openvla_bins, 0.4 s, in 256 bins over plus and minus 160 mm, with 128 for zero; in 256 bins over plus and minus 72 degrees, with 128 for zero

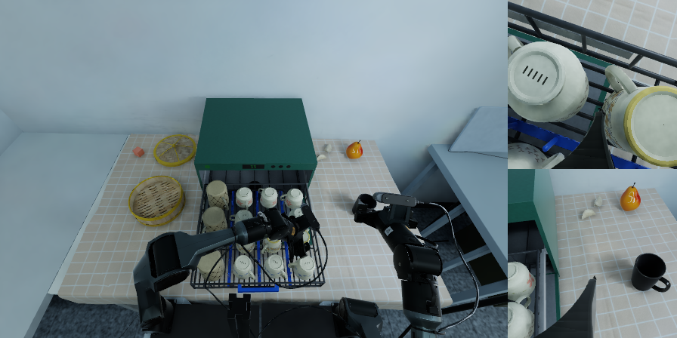R 343 105 649, 13 -32 94, 99 12 -10, 84. L 152 228 759, 46 41 79, 35 74 -58, 66. Camera 897, 2 -62 -78

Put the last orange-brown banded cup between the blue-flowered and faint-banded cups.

128 128 128 128 128 128 217 75 88 97 130 125 118 171
